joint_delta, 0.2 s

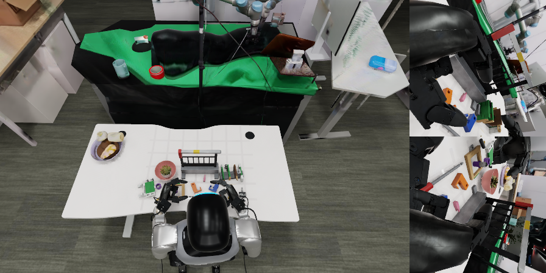R joints 10 -12 7 20 3 -38 17, 220 -48 112, -4 100 -7, 94 6 35, 103, tips -12 26 125, -9 147 124, -44 50 62. L joints 4 10 2 26 2 -43 -17, 248 82 130, 4 -99 -13, -86 3 -52, 56, tips -17 -54 127, -19 -121 126, -52 -47 58. Camera -146 11 1138, 57 -3 -82, -7 -100 -1

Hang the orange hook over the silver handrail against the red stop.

L459524495532592463527497
